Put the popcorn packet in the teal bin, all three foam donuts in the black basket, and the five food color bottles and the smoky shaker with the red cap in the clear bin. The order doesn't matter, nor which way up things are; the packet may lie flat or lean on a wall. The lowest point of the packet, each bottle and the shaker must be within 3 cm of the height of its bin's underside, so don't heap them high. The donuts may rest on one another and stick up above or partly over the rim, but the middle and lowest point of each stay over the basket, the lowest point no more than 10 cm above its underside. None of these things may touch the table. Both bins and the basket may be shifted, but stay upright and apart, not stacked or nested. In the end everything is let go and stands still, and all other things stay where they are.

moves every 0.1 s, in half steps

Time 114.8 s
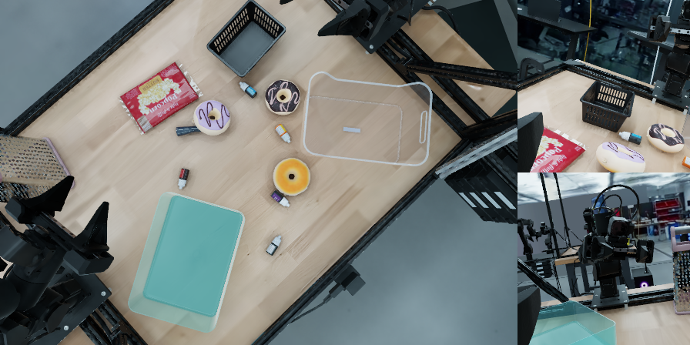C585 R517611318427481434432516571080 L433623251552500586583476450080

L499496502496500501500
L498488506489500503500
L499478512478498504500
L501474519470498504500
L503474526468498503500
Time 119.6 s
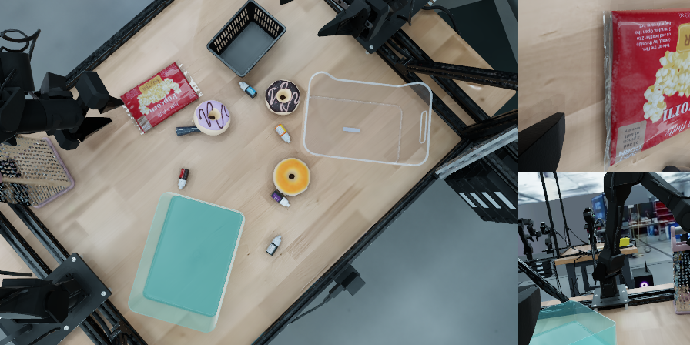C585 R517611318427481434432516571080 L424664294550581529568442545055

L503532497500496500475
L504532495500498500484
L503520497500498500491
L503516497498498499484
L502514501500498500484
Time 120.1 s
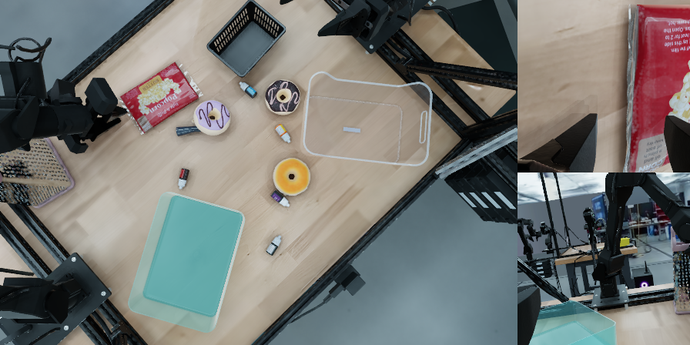C585 R517611318427481434432516571080 L425669294550581530567442546025

L503518497498498499490
L502514499
L501512498
L501512498
L500512500
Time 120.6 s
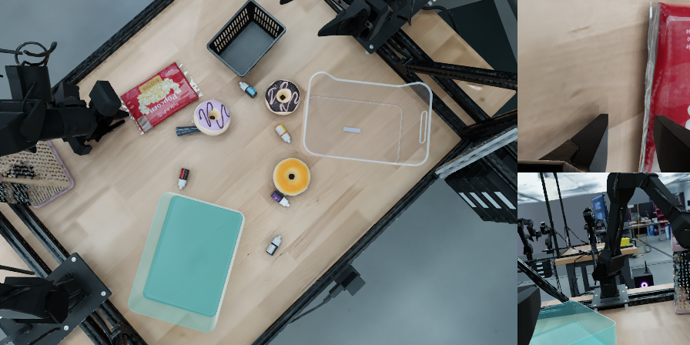C585 R517611318427481434432516571080 L425672294550581530567442546020

L500510500
L500510500
L499510498
L499510496
L499508496
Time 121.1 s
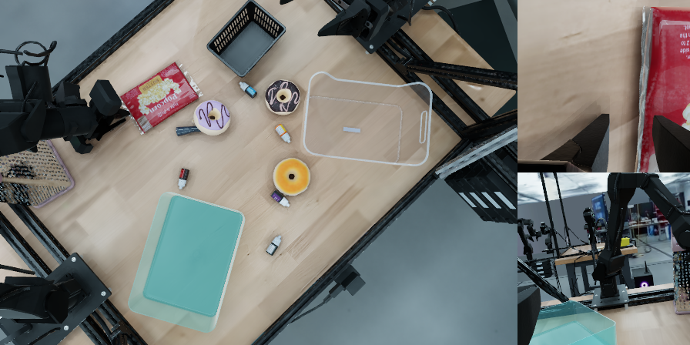C585 R517611318427481434432516571080 L426672294551580531566440545019

L499508496
L499508496
L499508496
L499508496
L497508495
L499508496
L499508496
L499508496
L499508496
L499508496
L499508496
L499508496
L497510495
L500508494
L499508496
L500510494
L500510494
L508504500
L517498507
L513498504498500501481
L504502499499500502481
L501502498500500500491
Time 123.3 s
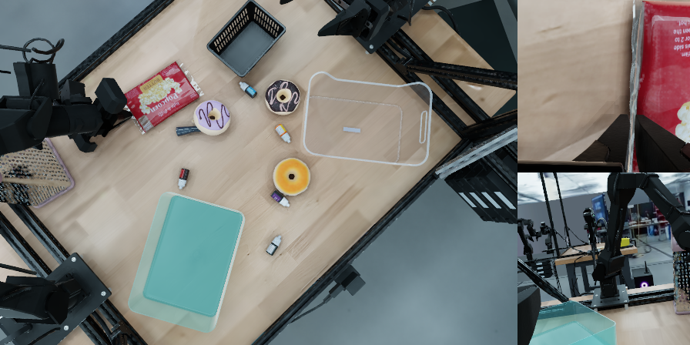C585 R517611318427481434432516571080 L428672295550581530567442546002

hold
hold
hold
L498480499
L501460498
L499446504501510504498
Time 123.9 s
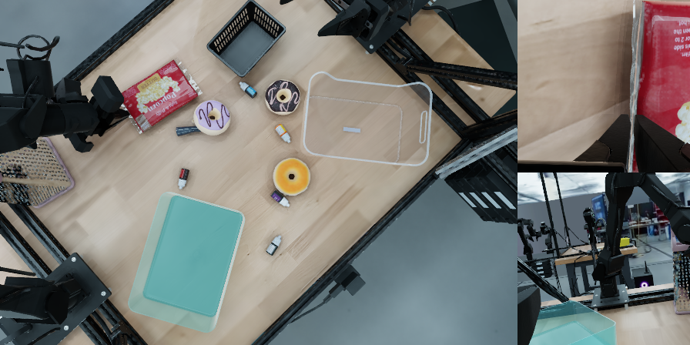C585 R517611318427481434432516571080 L428668295549582529568443546002

L500446506502518509498
L500442508504524509498
L501440502502524507498
L501438496502524507498
L500436494502524507498
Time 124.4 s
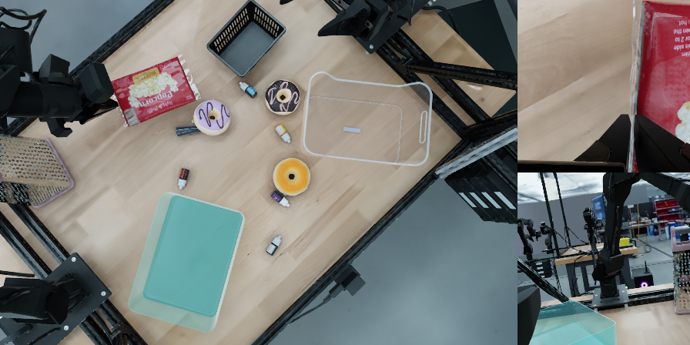C585 R517611318427481434432516571080 L428654295549585520579447531002

L501462496503514505498
L500486500
hold
hold
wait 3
L505496497500504500498
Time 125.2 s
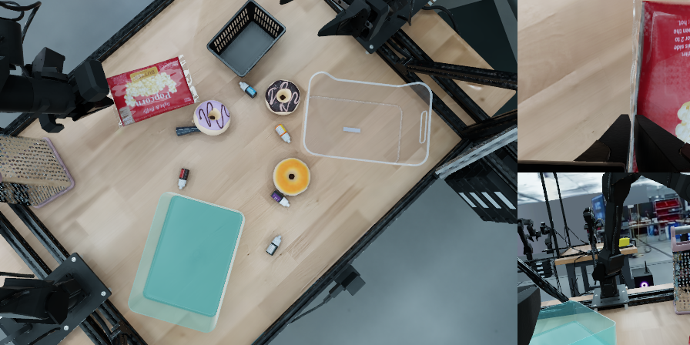C585 R517611318427481434432516571080 L428650295548586519581448527002

L520490487501514502498
L543482475506530508498
L562474460509546511498
L572466446511560513498
L578460431512568516498
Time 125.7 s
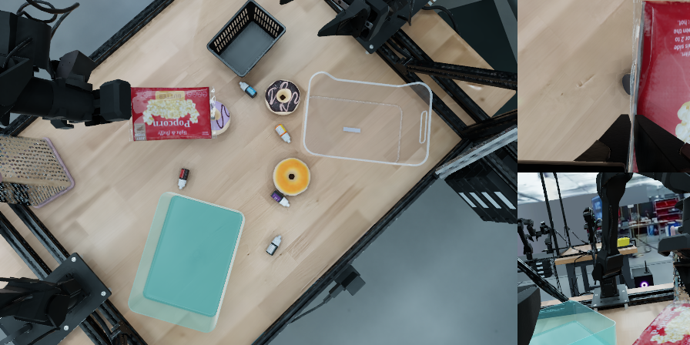C585 R517612318427482434432516571080 L441644286546588507589454493002

L580454419514576517498
L577450408516582515498
L568448401515586515498
L557450396515584513498
L544450398514582510498
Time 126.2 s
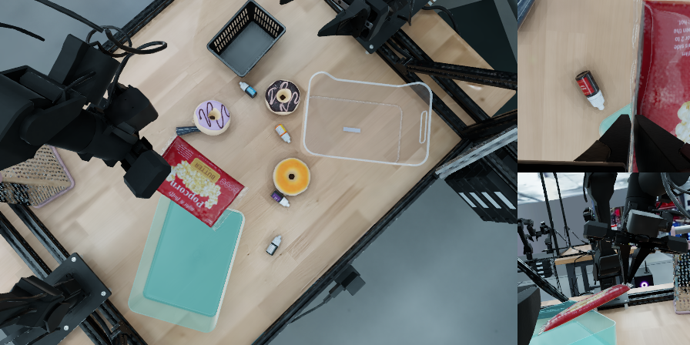C585 R517611318427482434432516571080 L458632263534593489564469430001

L532454403512578510499
L521458412510568507499
L513464427509556505499
L505474445505542504499
L503486470503526503499
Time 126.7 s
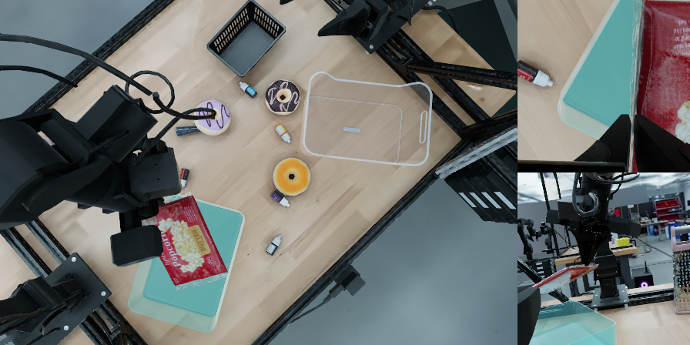C585 R517611318427482434432516571080 L463623244522596481522476405001

L499496487501510502499
hold
hold
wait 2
L517542490496518505499
L544636463489556522499
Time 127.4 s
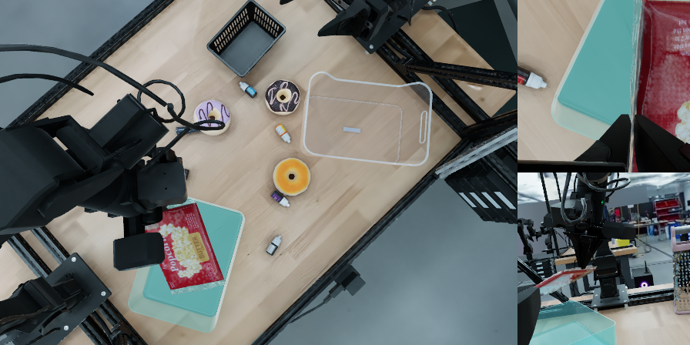C585 R517611318427482434432516571080 L465629242516596478512476404001

L551710423484590535499
L529682421485578529499
L508586459492538512499
L500516492497508503499
hold
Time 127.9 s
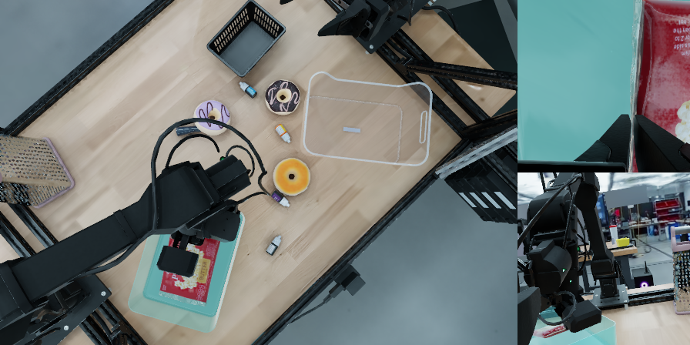C585 R517611318427481434432516571080 L470656231490594468477467408001

hold
hold
hold
L500518500
L499534502
L500538500
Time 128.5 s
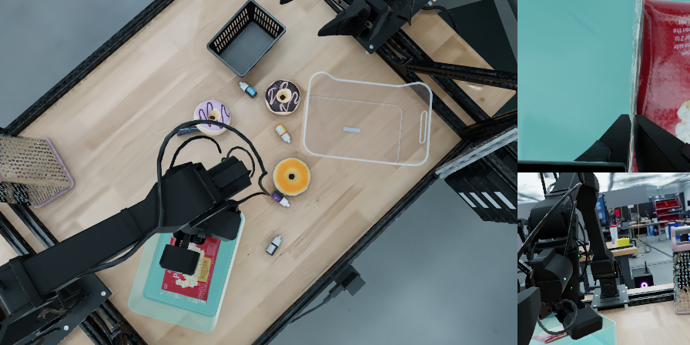C585 R517611318427481434432516571080 L470660231490594468477467409001

L500522500
L501510498500500500519
L498504499500500500519
L500502500500500500514
hold
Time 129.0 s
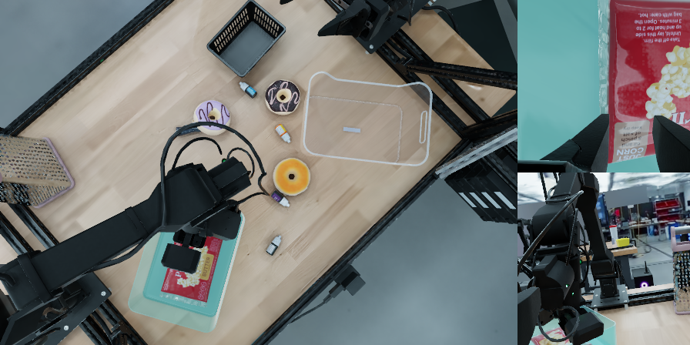C585 R517611318427481434432516571080 L470662231490594468477467409019

hold
hold
hold
L502480507500500500522
L502460515500498500522
L503468511501500498514
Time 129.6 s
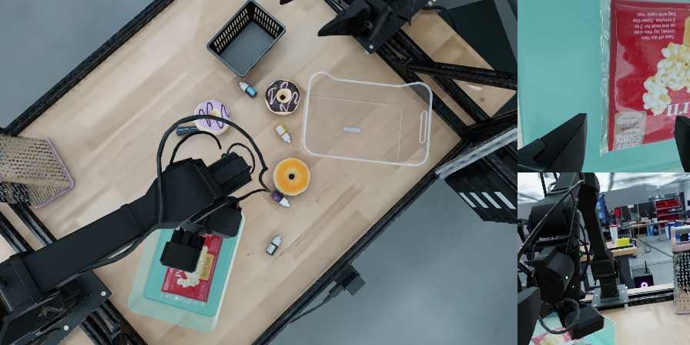C585 R517611318427481434432516571080 L470658232490594468478466409040

L503488505
hold
hold
hold
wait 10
L501494490502504499500
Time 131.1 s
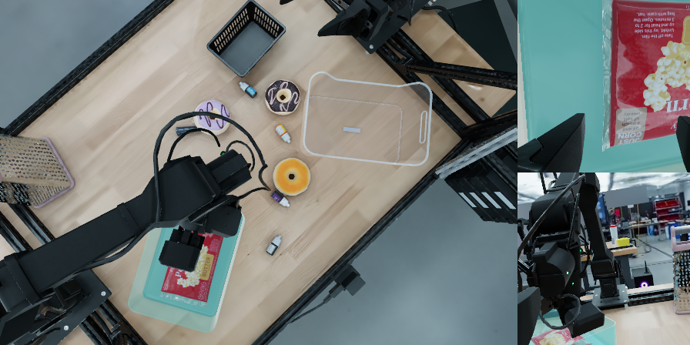C585 R517611318427482434432516571080 L471657232491594468477467408041

L505476462509516496500
L505452426517532492500
L498436398521546485500
L484430383525552480500
L468434380525554478500
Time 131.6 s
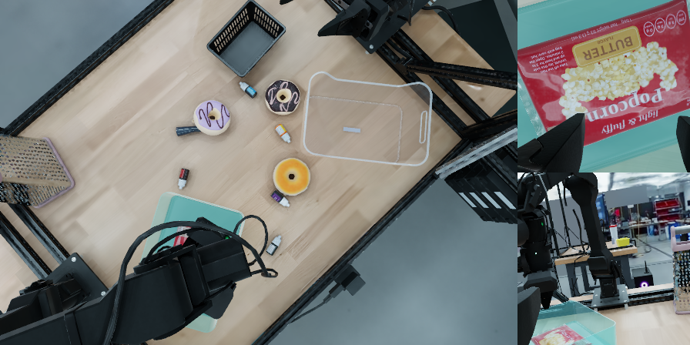C585 R517611318427482434432516571080 L469643210494599487444486418041

L456440392522554475500
L455452412517548476500
L458468436512536481500
L473482463508522488500
L487494486504508495500
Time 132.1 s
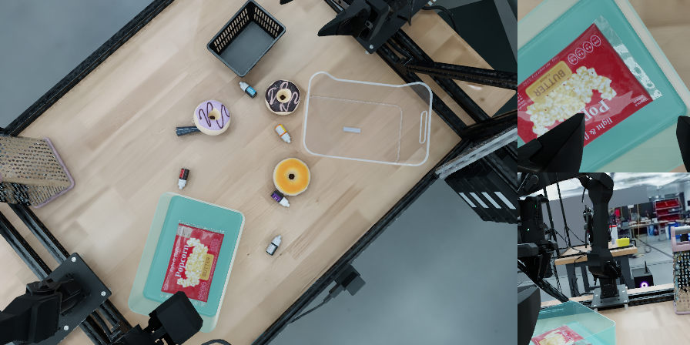C585 R517611318427481434432516571080 L461634193508600498420505440041

L497498497
hold
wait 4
R496500499502500494500
R492498498503500490500
R488498497504502487500
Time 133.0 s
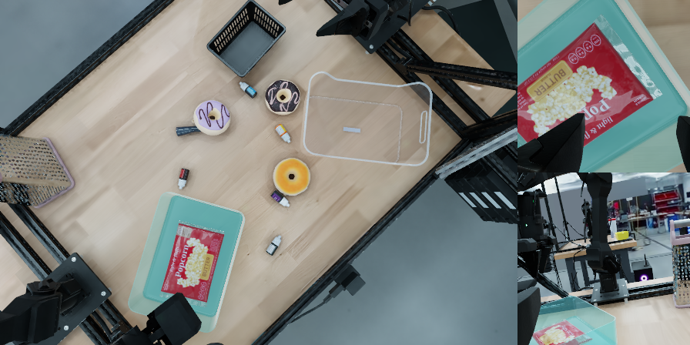C585 R516611318426485434433518572080 L461634193508600498420506440041

R483496495507502483500
R479496494508502479500
R473500494509504476500
R468502489510504472500
R462506487513504468500
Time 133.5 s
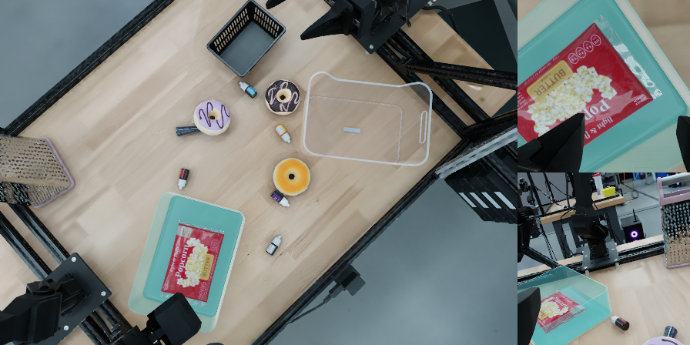C585 R510611316424506436439526575080 L461634193508600498420506440041

R457506483515504469500
R451514482518504468500
R448520479518504466500
R447528476518504466500
R445534474520504466500
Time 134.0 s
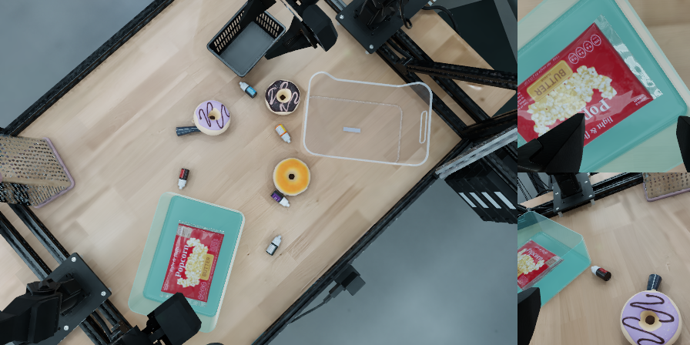C585 R498618310429540442450530581080 L461634193508600498420506440041

R443540473520504466500
R444548471522504467500
R446556472522502467500
R450560471523502469500
R454564472521502471500
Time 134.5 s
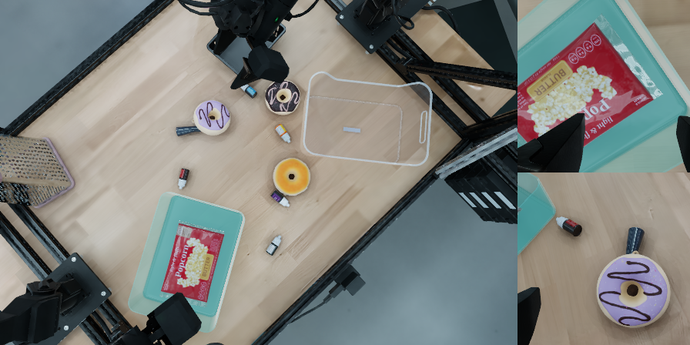C585 R485631303443568454460526588080 L461634193508600498420506440041

R459566476522502475500
R464566479519502476500
R468562480519500478500
R475560485516500480500
R481552486515500484500
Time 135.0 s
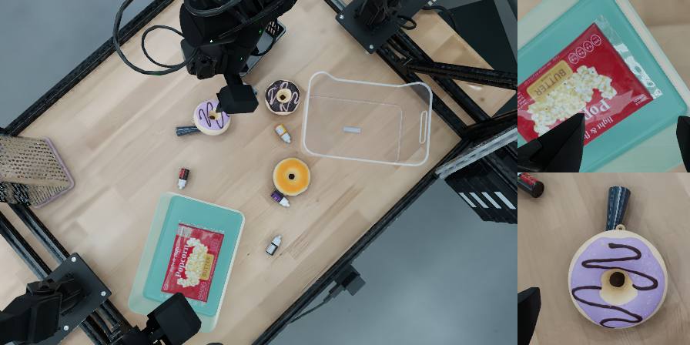C585 R478647299458585467465519592080 L461634193508600498420506440041

R484542489512500487500
R490532493509500490500
R492518498506500495500
R496508499
hold
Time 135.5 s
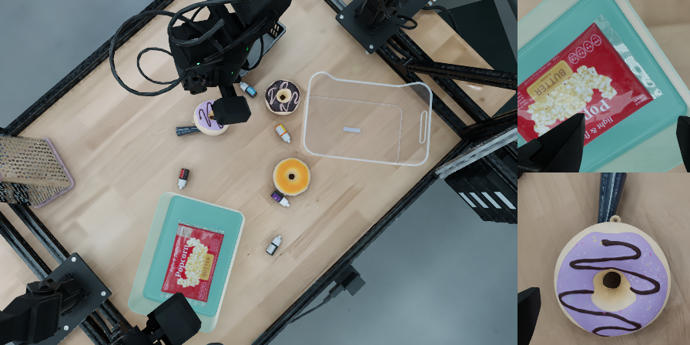C585 R476653297463589472466516593080 L461634193508600498420506440041

hold
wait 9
R495510494
R491518489
R489522487
R490522485502500501500
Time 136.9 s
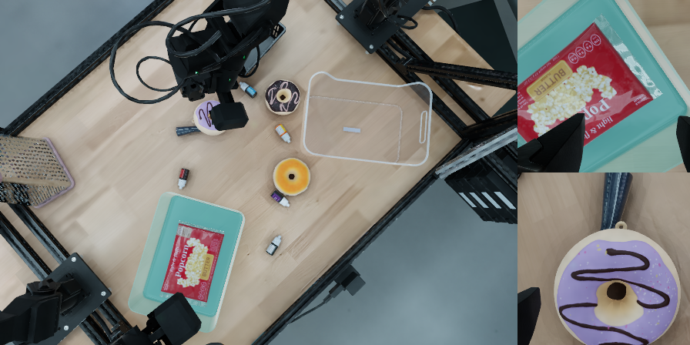C585 R475656295463589472466515593080 L460634193508600498420506440041

R489524487
R489520487504500501500
R491520489
R488522490
R488528490
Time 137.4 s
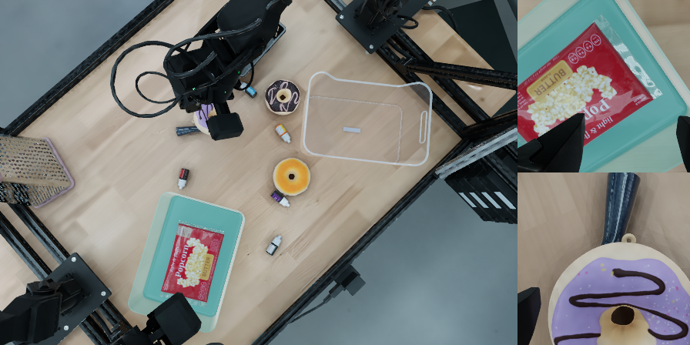C585 R472662293463589474466513593080 L460634193508600498420506440041

R488528492
R490524493
R491516495
R497510495
R496504499500502500460
